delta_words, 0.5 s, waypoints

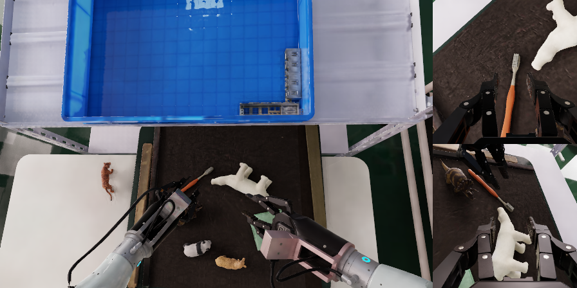R 9 685 12, -71 56 43, 23 -39 89, 40. L -147 784 75, 37 67 64, 71 23 -66, 36. Camera 895, -10 97 24, 99 10 0

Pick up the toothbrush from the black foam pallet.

R right 0 tipaway 0 close 1 L left 15 down 4 away 5 tipnear 14 cw 3 tipleft 10 close 1
